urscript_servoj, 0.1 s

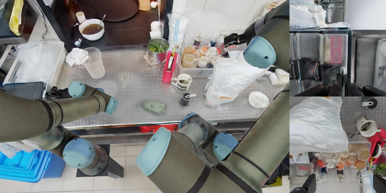R joints 45 -128 111 -96 -70 -40, 372 -368 419, 50 0 -87, 1 100 0, 88. L joints 60 -92 144 -74 -23 -69, 330 559 151, 14 98 -13, 2 13 99, 5. Camera -140 19 920, 49 1 -87, -3 -100 -2
servoj([0.7800, -2.2335, 1.9407, -1.6722, -1.2186, -0.7037]) # right
rq_move(0) # right
servoj([1.0473, -1.6065, 2.5143, -1.2890, -0.4052, -1.2101]) # left
rq_move(239) # left

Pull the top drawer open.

servoj([1.0034, -1.5954, 2.5016, -1.2532, -0.4468, -1.2479]) # left
rq_move(255) # left
